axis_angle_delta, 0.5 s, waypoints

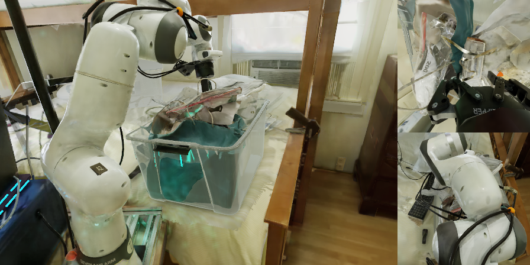R 522 -262 297, -46 -11 -88, 89 -11 -45, 78. Camera -411 -270 657, 89 6 -46, 3 -100 -6

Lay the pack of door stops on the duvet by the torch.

position: -0.4 0.3 -0.1; rotation: -0.13 0.42 0.90 0.3; gripper: 7.8
